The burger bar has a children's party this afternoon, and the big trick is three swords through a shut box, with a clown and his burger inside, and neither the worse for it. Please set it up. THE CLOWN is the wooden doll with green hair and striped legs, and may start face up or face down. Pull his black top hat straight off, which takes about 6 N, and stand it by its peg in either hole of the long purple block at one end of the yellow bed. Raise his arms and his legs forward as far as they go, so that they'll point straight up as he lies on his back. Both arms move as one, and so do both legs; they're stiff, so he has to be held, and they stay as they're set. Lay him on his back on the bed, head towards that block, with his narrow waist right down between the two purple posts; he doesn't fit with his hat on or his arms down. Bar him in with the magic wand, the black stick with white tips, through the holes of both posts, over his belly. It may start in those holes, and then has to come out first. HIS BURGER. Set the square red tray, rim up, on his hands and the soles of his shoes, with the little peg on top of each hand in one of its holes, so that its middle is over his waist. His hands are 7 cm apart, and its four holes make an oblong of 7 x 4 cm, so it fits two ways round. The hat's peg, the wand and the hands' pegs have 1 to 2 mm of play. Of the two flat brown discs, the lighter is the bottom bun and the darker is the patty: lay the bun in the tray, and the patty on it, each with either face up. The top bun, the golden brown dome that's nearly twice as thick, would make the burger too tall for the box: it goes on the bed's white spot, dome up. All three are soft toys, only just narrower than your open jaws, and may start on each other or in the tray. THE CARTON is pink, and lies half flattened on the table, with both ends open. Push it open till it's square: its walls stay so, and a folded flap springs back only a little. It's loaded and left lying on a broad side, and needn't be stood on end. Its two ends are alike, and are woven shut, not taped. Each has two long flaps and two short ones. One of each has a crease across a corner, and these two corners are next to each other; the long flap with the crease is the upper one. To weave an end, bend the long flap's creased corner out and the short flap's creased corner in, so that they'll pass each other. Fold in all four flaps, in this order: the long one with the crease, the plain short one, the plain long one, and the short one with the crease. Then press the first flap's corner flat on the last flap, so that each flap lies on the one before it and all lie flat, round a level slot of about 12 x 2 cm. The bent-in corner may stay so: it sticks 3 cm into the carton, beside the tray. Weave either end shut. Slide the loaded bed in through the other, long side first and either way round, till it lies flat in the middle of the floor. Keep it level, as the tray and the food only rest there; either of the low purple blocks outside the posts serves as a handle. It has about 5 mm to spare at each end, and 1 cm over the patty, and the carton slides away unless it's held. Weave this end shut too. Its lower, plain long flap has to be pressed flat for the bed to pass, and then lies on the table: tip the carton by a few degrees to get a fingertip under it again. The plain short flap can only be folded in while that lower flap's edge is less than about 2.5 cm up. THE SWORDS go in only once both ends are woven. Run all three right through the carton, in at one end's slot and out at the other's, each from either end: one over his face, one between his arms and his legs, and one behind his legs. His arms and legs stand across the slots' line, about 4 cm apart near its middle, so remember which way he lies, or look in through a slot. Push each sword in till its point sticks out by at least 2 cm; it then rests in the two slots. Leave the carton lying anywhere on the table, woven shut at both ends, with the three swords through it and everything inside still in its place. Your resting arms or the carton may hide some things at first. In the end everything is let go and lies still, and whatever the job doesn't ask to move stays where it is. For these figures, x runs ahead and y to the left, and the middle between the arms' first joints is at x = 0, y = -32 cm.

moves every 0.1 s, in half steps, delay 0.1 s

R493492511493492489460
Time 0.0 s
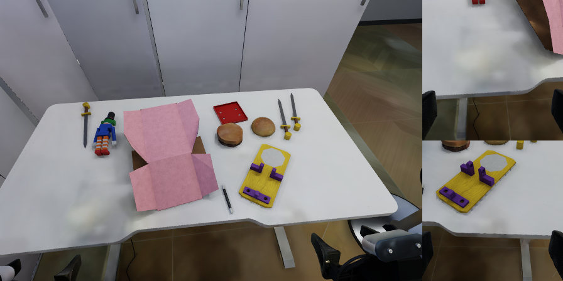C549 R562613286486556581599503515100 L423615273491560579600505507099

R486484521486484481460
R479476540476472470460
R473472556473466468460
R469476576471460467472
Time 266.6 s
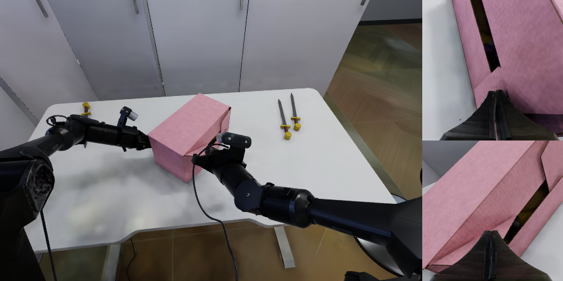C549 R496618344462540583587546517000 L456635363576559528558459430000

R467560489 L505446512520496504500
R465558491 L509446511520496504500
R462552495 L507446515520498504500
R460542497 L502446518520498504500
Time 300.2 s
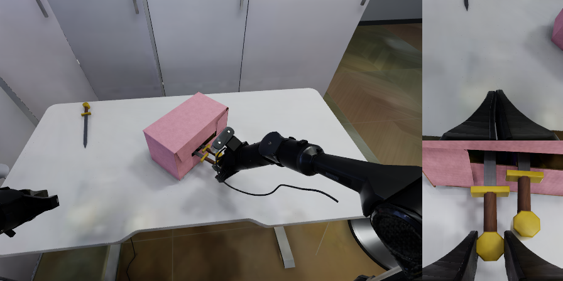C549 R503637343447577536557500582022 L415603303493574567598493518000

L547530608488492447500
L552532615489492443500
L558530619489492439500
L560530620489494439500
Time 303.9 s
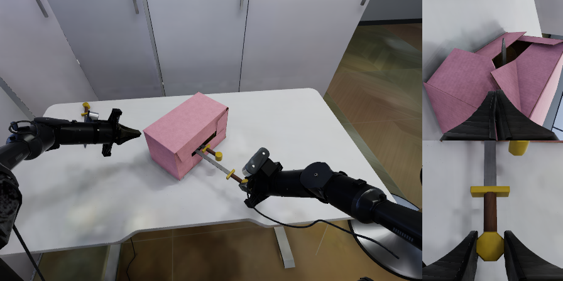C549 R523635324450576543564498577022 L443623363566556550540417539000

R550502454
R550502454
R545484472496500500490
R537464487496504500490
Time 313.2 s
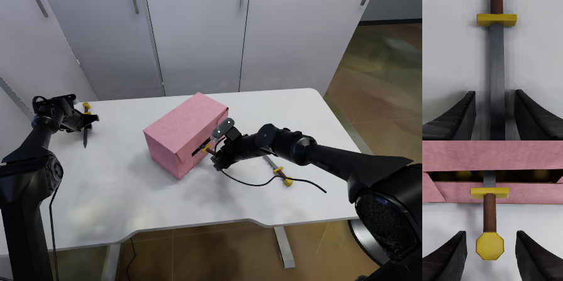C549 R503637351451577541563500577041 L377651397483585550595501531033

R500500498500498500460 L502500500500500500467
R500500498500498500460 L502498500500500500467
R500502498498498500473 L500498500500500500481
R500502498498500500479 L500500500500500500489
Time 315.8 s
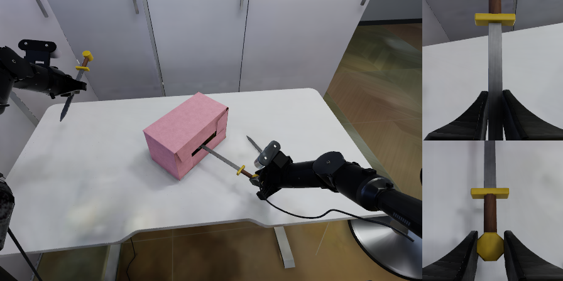C549 R531635328451577541563499577022 L408589373501570572599511488012

R550502456500506502490 L626482408505568508490
R549508462500510502490 L626494406507570509490
R548532482498528500490 L623496404513570507490
R546552500496544498490 L619496404518568506490
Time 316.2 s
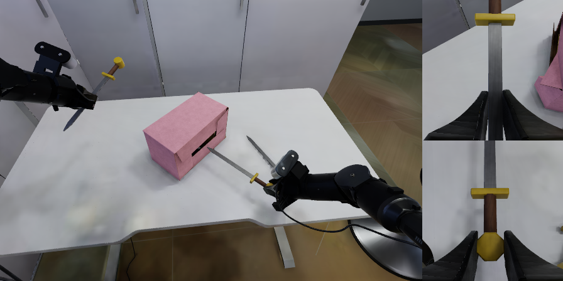C549 R539637322453578542567501574022 L428588357525569568586516452012

R539552511498546498490 L615492401522568504490
R537544519500544498490 L611492397526566502490
R525538512500530500490 L607494395530564501490
R515534507498518500490 L605496395534562499490
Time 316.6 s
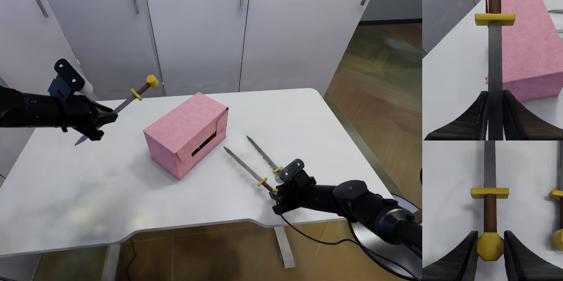C549 R544644324463579549580501560022 L443588342545564563566524429012

R508532503500510500490 L605524400528562500490
R504532498 L604552408522562500490
R504524496 L590596437500552504490
R506516497 L575624462481540508490
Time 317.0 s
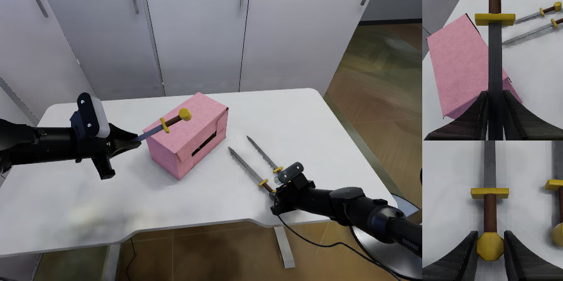C549 R545648325465578551583500555022 L460594326564557551537536414012

R504510496 L558644481467528515490
R504508494 L545658492460520521490
R504508494 L535664485460518527490
R504508494 L532662477461518529490
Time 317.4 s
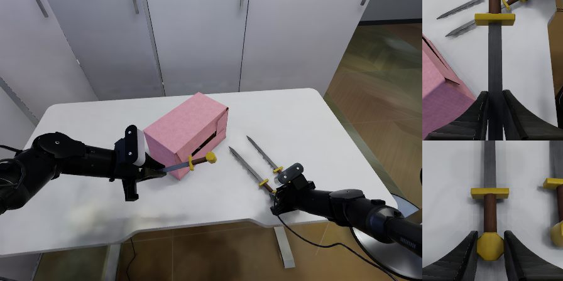C549 R545649325466578552584500555022 L472620321565572524515519403012

R504506496 L527642468468516527490
R502504498 L521622466472514524490
L512590473480510518490
L506568480485506513490
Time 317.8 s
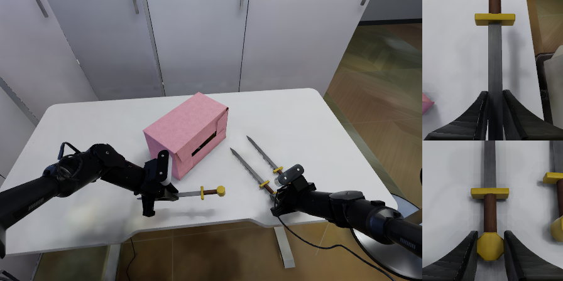C549 R546650324467579552584500554022 L476640316556583505503505400012

L503548488491502507490
L501538492496500504490
L499534494
L500532496
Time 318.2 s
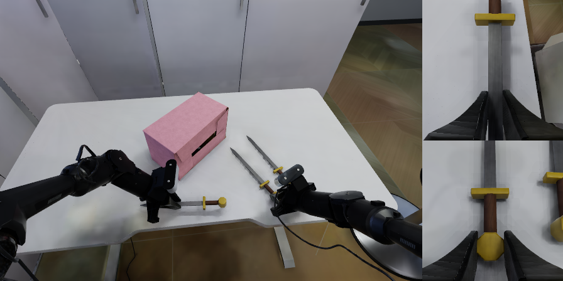C549 R546650324467579552584500554022 L476646314553585502501502400012

L502530498
L502530498
L502522498
L500514498
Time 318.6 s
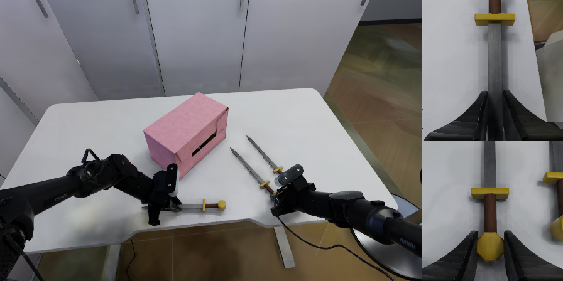C549 R546650324467579552584500554022 L476650314553585502501502400012

L500508498
L500508496
L500508496
L500508496
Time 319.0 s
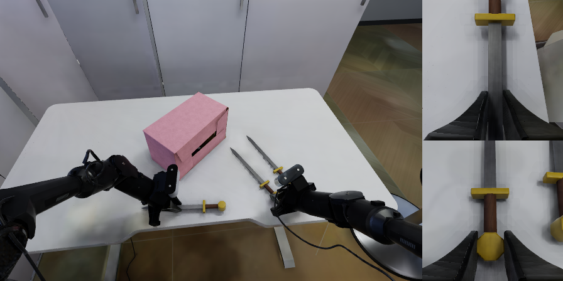C549 R546650324467579552584500554022 L476650314553585502501502400012

L500506498
hold
hold
hold
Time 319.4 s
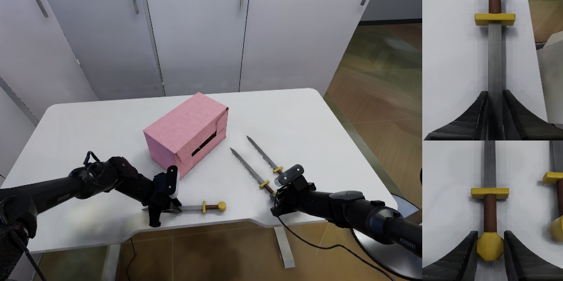C549 R546650324467579552584500554022 L476651314553585502502501400012

hold
R500500500498498500514 L500500500498500500514
R500500500500498500512 L500500500498500500509
R500500500500500500510 L502498500500500500506
hold
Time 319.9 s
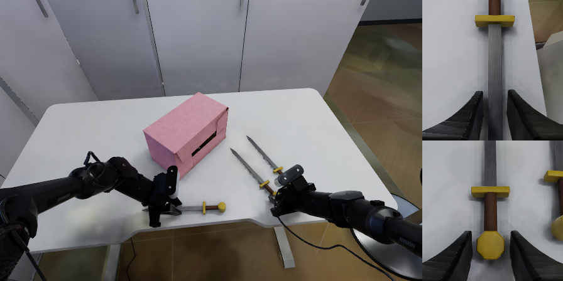C549 R546650324467579551584500554032 L476651314553585502502501400020

hold
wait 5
R507480491 L496478502
R516464479 L490458501
R503450488502490496500 L485436511502498498500
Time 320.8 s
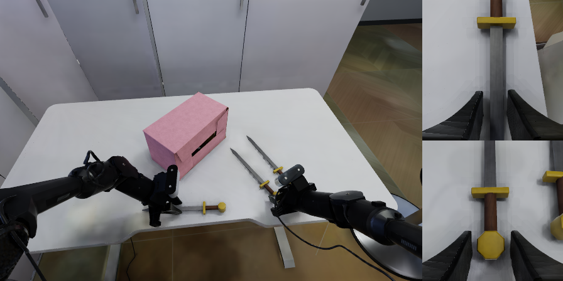C549 R546649324467579552585501553032 L476649314553585502502501400020

R486444505507478493500 L482426521506496499500
R450444540511464491500 L474410542512488497500
R418446563517454489500 L467396557518484496500
R387454573519446490500 L458384569521478494500
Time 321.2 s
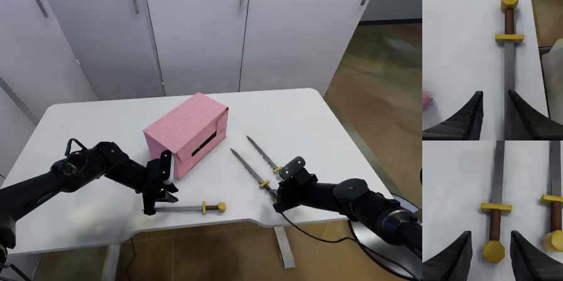C549 R540639328461577550575495566032 L473634321555583511507508401020

R373460572519444490500 L452378572523474492500
R362466563521444488500 L446392588517466487500
R355472554523446490500 L441404599513458483500
R350478539523448490500 L436428615508450477500
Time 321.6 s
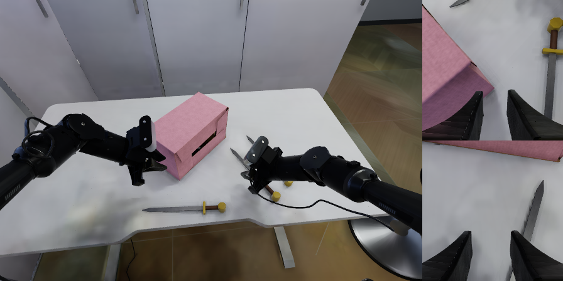C549 R517633337449575543550486585032 L465615336556577531525520405020

R351482532523452492500 L435450625503446470500
R366484521523458494500 L427468630499446466500
R381488512520464496500 L419474632499444464500
R411492509516474495500 L425506622489454459500
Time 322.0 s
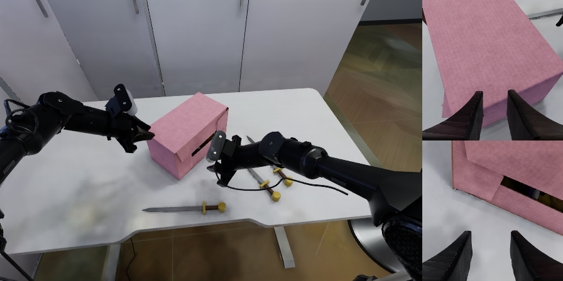C549 R496632340441573536529478593032 L456609353557569545550514414020

R433492506514480497500 L436538611480464454500
R463494507512488497500 L459570585470482451500
R483494509508494499500 L479584560466494453500
R495496510506498499500 L493572536473500460500
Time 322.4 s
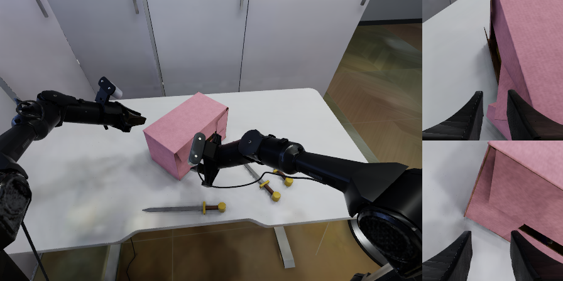C549 R486632340438572533518473594032 L446618372565559547566487426020

R497494510 L496556524479502468500
R497494510 L497526514490500481500
R497494510 L496506506497500490500
R499496508 L498496502
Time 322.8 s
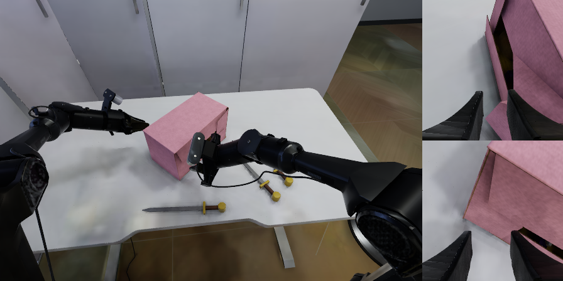C549 R486631340438571533518472594032 L446626375572555542563473427020

R500498504 L498494500
L496496500
L496496500
L496496500
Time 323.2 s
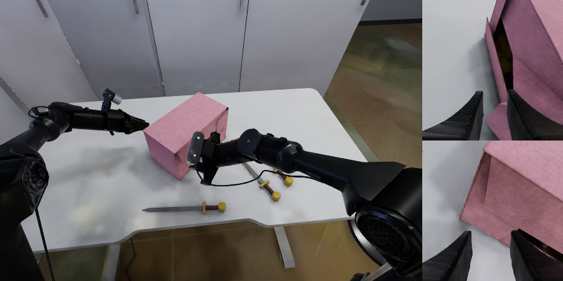C549 R485631341439571534518471594032 L446626375573554542563472427020

hold
hold
hold
hold
R491500507500500500467 L509500493500500500480
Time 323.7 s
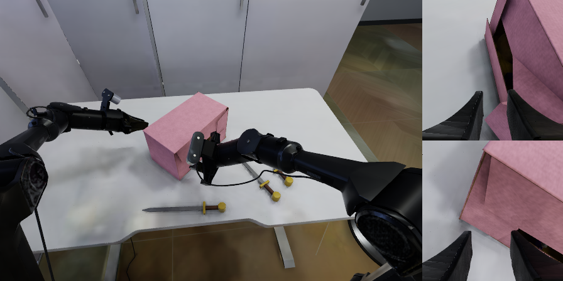C549 R485631341439571534518471594032 L445625375573554542563471428020

R483500515500500500467 L517498485500500500480
R478500518500500500482 L524498480500500500493
R476500520 L528496478
R483500513 L528504478
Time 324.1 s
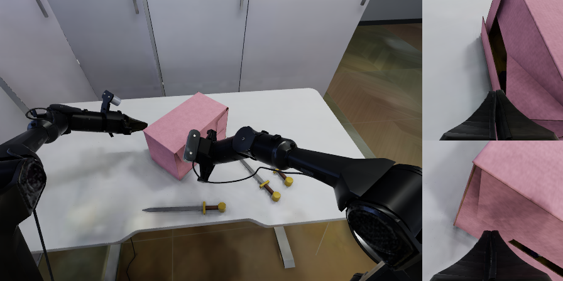C549 R483631343439571534517469594000 L447625373574553542562470428000

R489500507 L526512476
R494500503 L520518478
R494500503 L524522472
R494500501 L529522466
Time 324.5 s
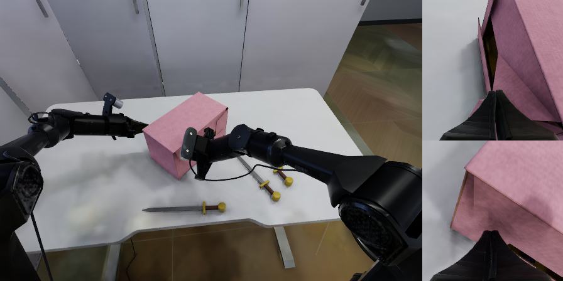C549 R481631345439571534517469594000 L448625371572552546565472429000

R494500501 L535524463496508502500
R496500502 L535524463494510499500
R496500502 L535524465492512499500
R496500502 L537524465490514499500
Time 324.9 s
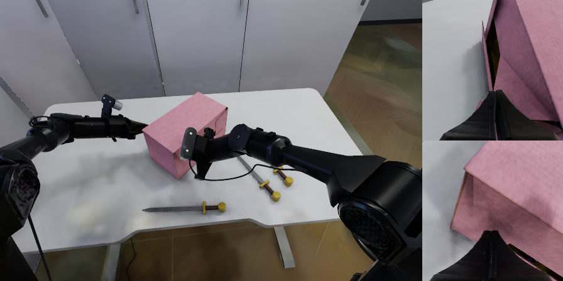C549 R481631345439571534517470594000 L448625371570551550568475431000

R496500502 L535524465490514499500
L535524465490514499500
L537524465490514501500
R502500496 L526522474490514499500
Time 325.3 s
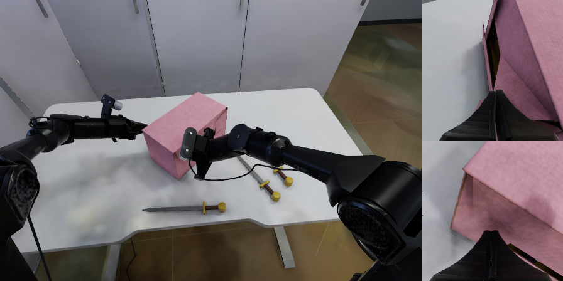C549 R481631345439572534517470594000 L448625371570551550568475431000

R509498493 L520522482490514499500
R513500489 L515522485490516499500
R515500487 L513522487490514499500
R517498487 L507522491490510499500
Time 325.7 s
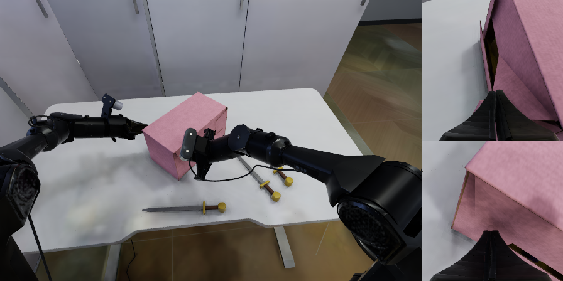C549 R481632344439572534517471594000 L449625370572551547565474429000

R517494487 L500522496492506501500
R517494487 L494522499492504501500
R519494486 L490522503494504501500
R517496487 L488520503494502501500
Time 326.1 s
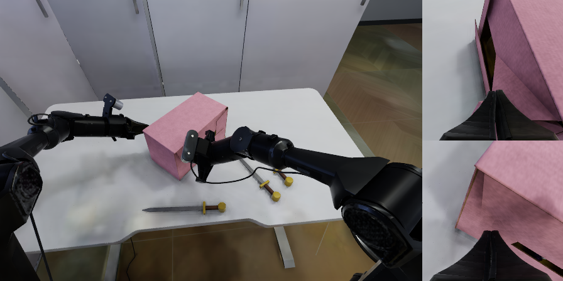C549 R482632343439572533517471594000 L449625370573551545563473427000

R515496491 L488520503494502503500
R512496495 L490518501
R512494495 L492516499
R512494495 L492514499
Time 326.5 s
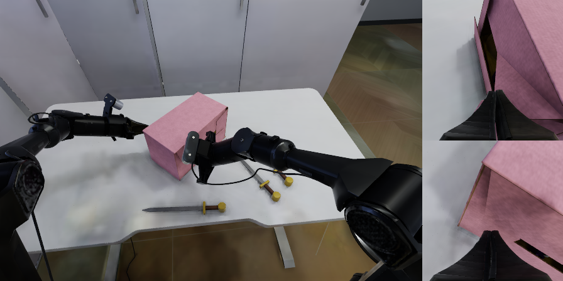C549 R483632342438571533517470594000 L449626371574551543562472427000

R510496497 L492514499
R506498499 L494514499
L496512500
L498510498
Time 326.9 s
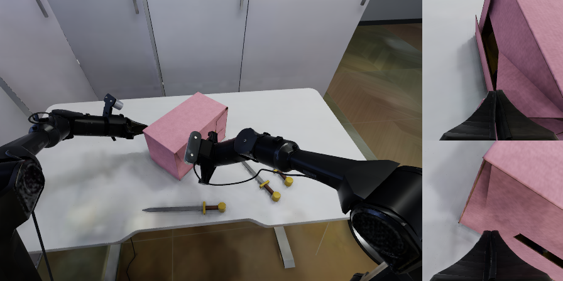C549 R484631341438571534517470594000 L448627371574552543562472427000

L498508498
L498504498
L500504500
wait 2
L487512507502500500500
L475520516504502500500
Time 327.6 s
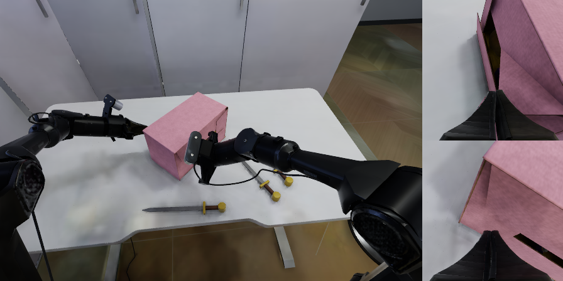C549 R484631341438571534517470594000 L447627371573553543563471428000

L475538510506508502500
L482544502510512503500
R494500505 L490528499516510503500
R485500513 L498520496518508504500
